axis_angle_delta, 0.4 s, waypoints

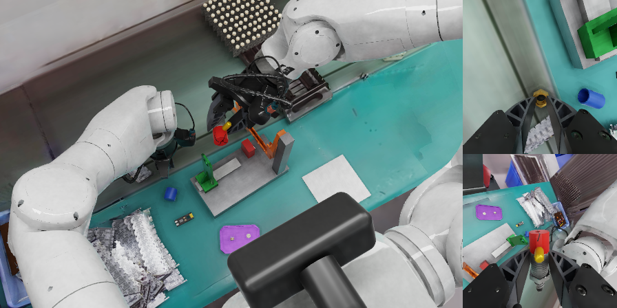R 370 -67 272, -1 68 -73, 48 65 59, 24. L 447 40 22, 0 0 -100, -94 34 0, 25. Camera 37 84 1071, 31 -17 -93, -48 -88 0

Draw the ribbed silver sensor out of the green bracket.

right position: 1.5 1.1 1.4; rotation: 0.55 0.74 -0.39 36.5; gripper: 0.0
left position: 0.0 -0.1 -0.6; rotation: 0.23 0.69 -0.69 0.1; gripper: 3.9
